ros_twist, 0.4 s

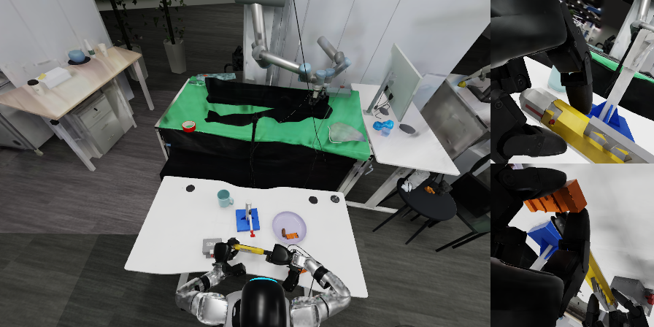R 237 -104 83, 14 -1 -99, 6 100 -1, 23, tips -9 70 130, -8 102 129, -48 45 62. L 294 92 88, 53 -48 -70, -77 6 -63, 27, tips 5 -71 131, 6 -103 130, -40 -46 63. Camera -86 56 1163, 66 2 -75, 5 -100 2

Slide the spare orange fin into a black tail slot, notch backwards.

right_twist: {linear: {x: 0.004, y: 0.014, z: -0.001}, angular: {x: 0.00, y: 0.00, z: -0.01}}
right_gripper: {position: 0.000}
right_thumb: {thumb_x: 0.000, thumb_y: 0.000, thumb_z: 0.000}
right_index: {index_x: 0.000, index_y: 0.000, index_z: 0.000}
right_middle: {middle_x: 0.000, middle_y: 0.000, middle_z: 0.000}
left_twist: {linear: {x: 0.000, y: 0.000, z: 0.000}, angular: {x: 0.00, y: 0.00, z: 0.00}}
left_gripper: {position: 0.000}
left_thumb: {thumb_x: 0.000, thumb_y: 0.000, thumb_z: 0.000}
left_index: {index_x: 0.000, index_y: 0.000, index_z: 0.000}
left_middle: {middle_x: 0.000, middle_y: 0.000, middle_z: 0.000}
